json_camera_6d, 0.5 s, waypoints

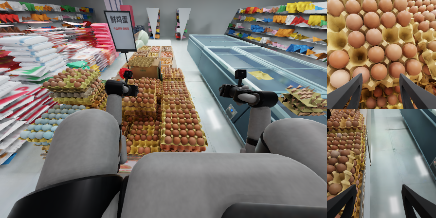R 382 -123 565, 7 -36 93, 100 7 -5, 59. L -199 -123 625, 14 -13 98, 98 13 -13, 48. Base. Camera 738, 1 -70 -72
{"right": {"position": [0.382, -0.123, 0.565], "rotation": [0.043, -0.929, -0.368, 0.996, 0.067, -0.052], "gripper": 0.059}, "left": {"position": [-0.199, -0.123, 0.625], "rotation": [0.109, -0.983, -0.149, 0.984, 0.128, -0.125], "gripper": 0.048}, "base": [0.000, 0.000, 0.000]}

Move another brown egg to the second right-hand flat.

{"right": {"position": [0.382, -0.123, 0.565], "rotation": [0.043, -0.929, -0.368, 0.996, 0.067, -0.052], "gripper": 0.060}, "left": {"position": [-0.374, -0.051, 0.619], "rotation": [0.074, -0.997, 0.015, 0.995, 0.073, -0.072], "gripper": 0.047}, "base": [0.000, 0.000, 0.000]}
